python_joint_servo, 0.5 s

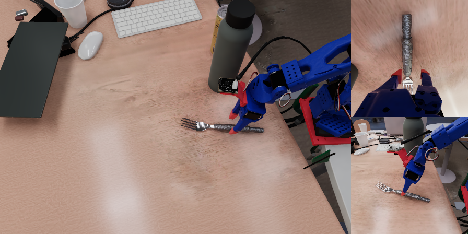R joints -8 3 34 33 84, 226 39 49, 35 8 -93, 0 100 8, 31. Camera 350 320 605, 3 -45 -89, -100 -7 0
arm.servo_j([-0.141, 0.049, 0.592, 0.583, 1.473])
arm.gripper.move(0.031)

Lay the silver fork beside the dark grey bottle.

arm.servo_j([-0.142, -0.629, 0.989, 0.766, 1.465])
arm.gripper.move(0.032)
